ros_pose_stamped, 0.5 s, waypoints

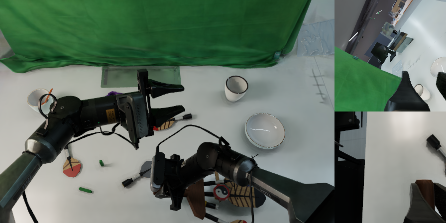R 212 20 77, -11 54 -83, 99 -4 -15, 22. L 333 -18 337, 25 -97 -8, -54 -7 -84, 41. Camera 12 15 824, 51 -2 -86, -1 -100 2
right_pose: {position: {x: 0.2117, y: 0.0198, z: 0.0772}, orientation: {x: -0.704, y: -0.649, z: -0.152, w: 0.246}}
right_gripper: {position: 0.0220}
left_pose: {position: {x: 0.3330, y: -0.0182, z: 0.3366}, orientation: {x: 0.295, y: -0.675, z: 0.668, w: 0.109}}
left_gripper: {position: 0.0413}

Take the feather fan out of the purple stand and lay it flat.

right_pose: {position: {x: 0.1973, y: 0.0254, z: 0.0185}, orientation: {x: -0.597, y: -0.763, z: -0.145, w: 0.202}}
right_gripper: {position: 0.0003}
left_gripper: {position: 0.0412}
